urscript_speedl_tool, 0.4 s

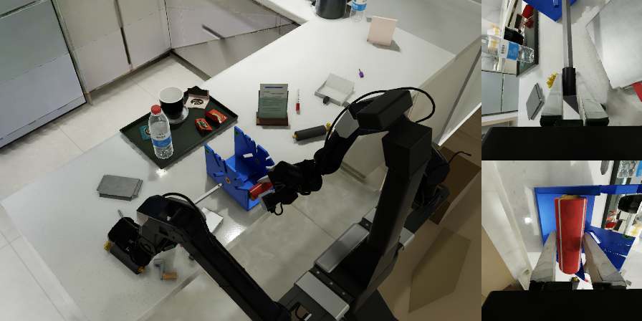R 66 1073 834, -61 66 43, -45 -74 50, 36. L -199 1078 723, 27 45 85, 46 72 -52, 17. Camera 1148, 0 75 66, 100 0 0

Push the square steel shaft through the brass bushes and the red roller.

speedl(in_tool([-0.005, 0.016, 0.018, 0.00, 0.00, -0.01]), a=5) # right
rq_move(198) # right
speedl(in_tool([0.000, 0.000, 0.000, 0.00, 0.00, 0.00]), a=5) # left
rq_move(248) # left
